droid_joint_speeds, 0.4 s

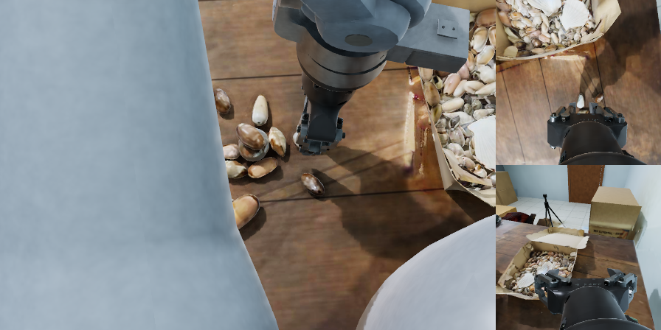R joints -117 70 70 135 24 -29 -31, 298 -340 166, 77 20 -60, 27 -96 2, 103. L joints 131 85 -62 -109 -82 32 7, 321 49 30, -2 0 -100, -98 21 2, 30. Camera 13 200 850, 32 -10 -94, -9 -99 7

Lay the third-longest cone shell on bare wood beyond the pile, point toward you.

[0.00, 0.00, 0.00, 0.00, 0.00, 0.00, 0.00, 0.00, 0.04, 0.00, 0.00, 0.02, 0.01, 0.00, -0.02, 0.72]
